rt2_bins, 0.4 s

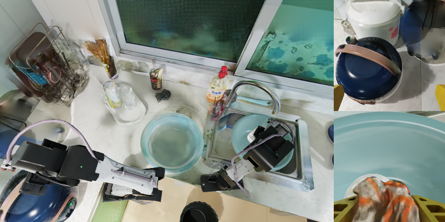R 234 -519 14, 54 -44 -72, -60 -80 3, 46. L 41 420 395, 17 79 -60, 98 -21 0, 94. Camera -120 31 972, 49 -3 -87, -8 -100 -1

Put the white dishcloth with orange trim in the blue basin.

0 128 128 128 128 129 128 253 128 128 128 128 128 128 0
